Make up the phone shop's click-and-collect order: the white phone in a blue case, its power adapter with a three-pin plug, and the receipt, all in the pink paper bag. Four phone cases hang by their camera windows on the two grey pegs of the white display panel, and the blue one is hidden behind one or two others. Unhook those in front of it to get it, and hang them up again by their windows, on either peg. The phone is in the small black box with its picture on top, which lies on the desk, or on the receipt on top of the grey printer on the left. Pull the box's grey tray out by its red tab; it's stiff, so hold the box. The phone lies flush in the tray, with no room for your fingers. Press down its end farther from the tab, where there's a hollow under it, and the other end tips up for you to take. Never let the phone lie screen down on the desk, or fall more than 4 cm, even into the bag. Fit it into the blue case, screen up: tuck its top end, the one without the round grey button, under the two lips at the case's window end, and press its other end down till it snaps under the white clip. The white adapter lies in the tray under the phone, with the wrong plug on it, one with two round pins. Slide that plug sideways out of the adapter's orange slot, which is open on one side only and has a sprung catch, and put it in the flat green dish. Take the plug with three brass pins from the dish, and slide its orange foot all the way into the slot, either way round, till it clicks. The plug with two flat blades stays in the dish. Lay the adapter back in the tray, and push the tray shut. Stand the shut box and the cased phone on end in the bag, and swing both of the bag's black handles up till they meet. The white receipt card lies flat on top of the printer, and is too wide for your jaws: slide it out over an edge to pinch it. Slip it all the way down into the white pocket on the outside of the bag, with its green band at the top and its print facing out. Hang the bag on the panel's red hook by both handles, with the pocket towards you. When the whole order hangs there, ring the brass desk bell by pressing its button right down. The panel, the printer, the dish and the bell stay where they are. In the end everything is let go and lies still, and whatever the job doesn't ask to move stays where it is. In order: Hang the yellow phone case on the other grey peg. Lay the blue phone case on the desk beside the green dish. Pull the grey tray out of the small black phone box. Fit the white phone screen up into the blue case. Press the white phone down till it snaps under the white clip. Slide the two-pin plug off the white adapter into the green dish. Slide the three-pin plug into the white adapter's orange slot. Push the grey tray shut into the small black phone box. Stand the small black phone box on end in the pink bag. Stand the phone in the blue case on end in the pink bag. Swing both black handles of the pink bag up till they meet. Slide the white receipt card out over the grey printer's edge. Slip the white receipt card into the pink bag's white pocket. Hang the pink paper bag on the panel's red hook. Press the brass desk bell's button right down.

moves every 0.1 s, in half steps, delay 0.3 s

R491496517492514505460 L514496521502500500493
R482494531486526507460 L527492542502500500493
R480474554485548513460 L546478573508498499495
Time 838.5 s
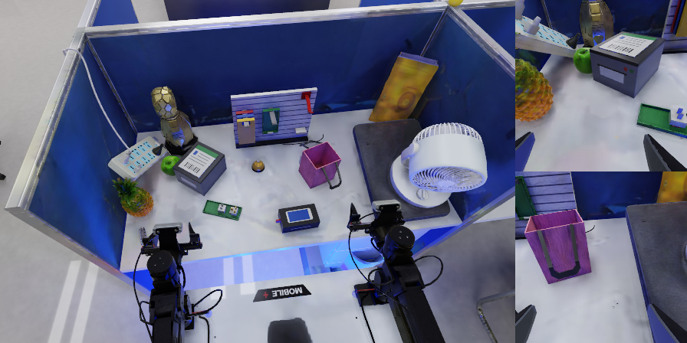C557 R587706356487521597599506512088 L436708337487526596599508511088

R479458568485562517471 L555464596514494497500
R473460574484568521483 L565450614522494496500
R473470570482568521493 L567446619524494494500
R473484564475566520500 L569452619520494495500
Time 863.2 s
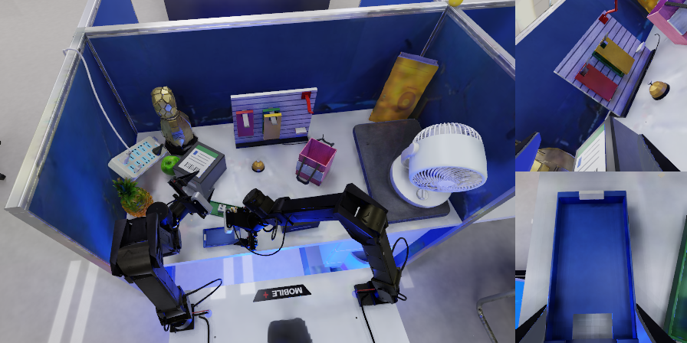C557 R480736339434575492488500599064 L458697372559496581550580468078

R504508502
R504506500
R504504502
R502502500
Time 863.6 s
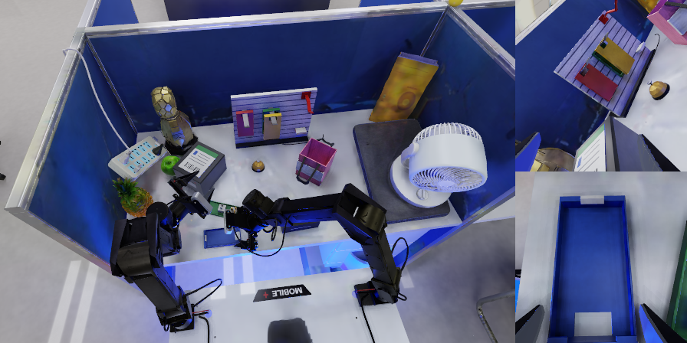C557 R480737340435576493488500599076 L458697372559496581550580468078

hold
hold
hold
hold
R516482503 L521510490486504503460
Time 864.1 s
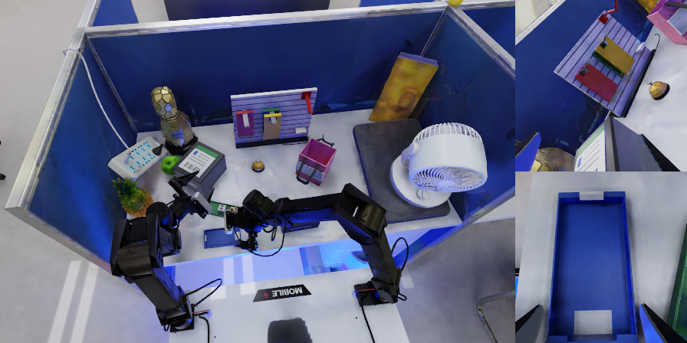C557 R481738340436576493488500599076 L458697372559496581550580468078

R532464504 L541520483474506506460
R569448513502498498500 L568538473455510511465
R594442521502496496500 L584554468441512514484
R616450525501494492500 L593564461431514517494
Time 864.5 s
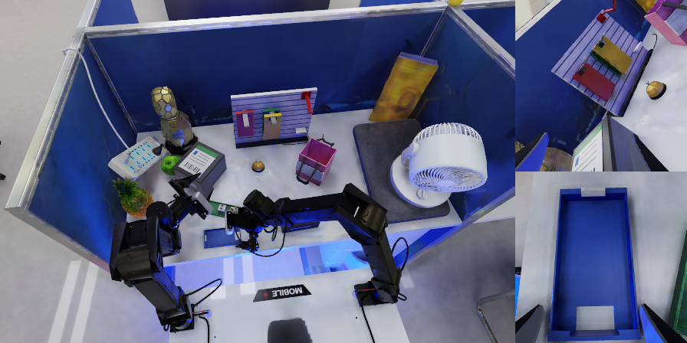C557 R484736340437577493489501599076 L462697370561501579548579462047

R624458525501492492500 L593568459427512517500
R630468522501492490500 L593566455429512519500
R632474522501492490500 L591562453429512519500
R632486522501492490512 L593560453429512517500
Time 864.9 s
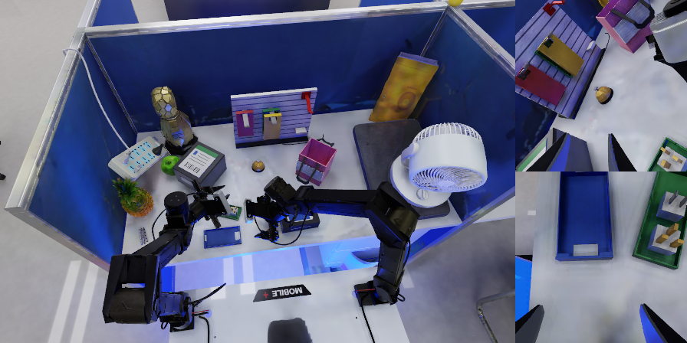C557 R501727345439579494490499599076 L477705365566530568539565434031

R632492520499490490512 L593558451429512517500
R628502521499490490507 L591556451433512517500
R624504519499490492500 L587550451435512517500
R599506511500490494500 L566546467455508511500
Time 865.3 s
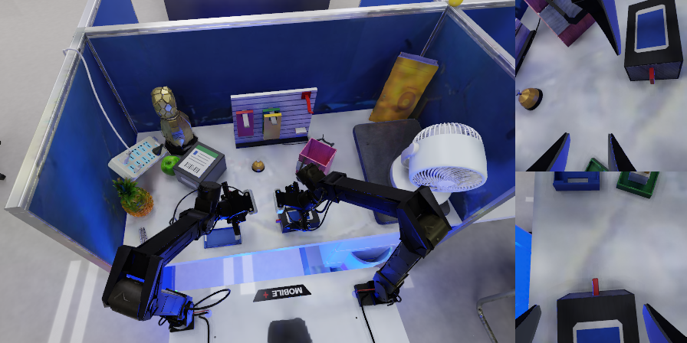C557 R529723353446584494488499599086 L499716356567565537523529407031

R573502505500490496500 L547542480474504506500
R534500497500492500500 L521522492488502503500
R512498495 L510504499
R500496496 L504494500
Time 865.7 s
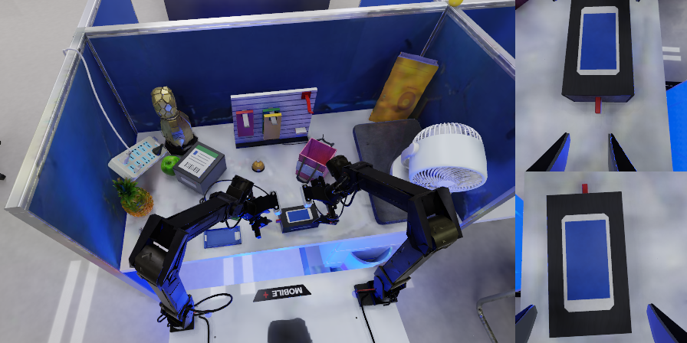C557 R549724357451587493486500599087 L512726349563577511516501401031

R498496494 L502498498
R498496494
R498496496
R498496496
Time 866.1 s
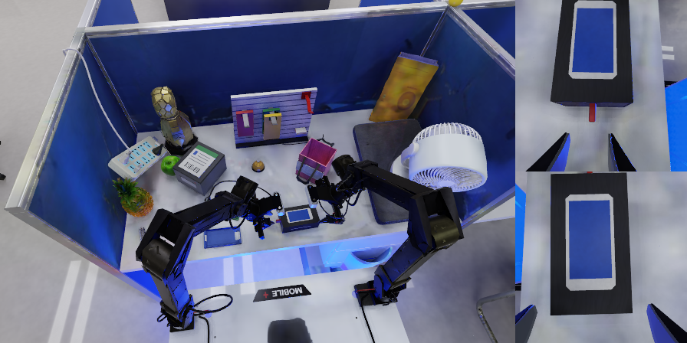C557 R551724357451587493484499599087 L513727350563577510516500401031

R498498498
hold
hold
hold
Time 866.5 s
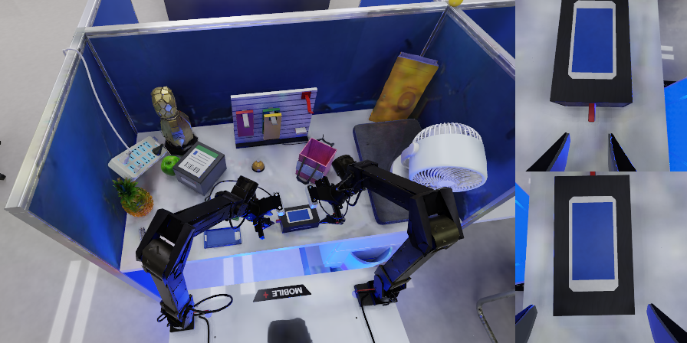C557 R550724356450586492484500599087 L513726350562577510516500401031

R492512499 L512512501
R484526497 L524526504
R478540498 L531534508
R474546500 L531532512
R476544502 L519518511
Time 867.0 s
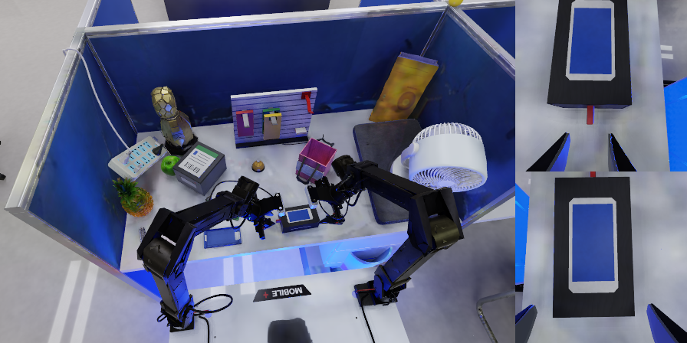C557 R549725356450586492483499598087 L515729349562578508515499401031

R478540502 L507506510
R488526503 L501498508
R496512504 L499498508
R500506504 L499498508
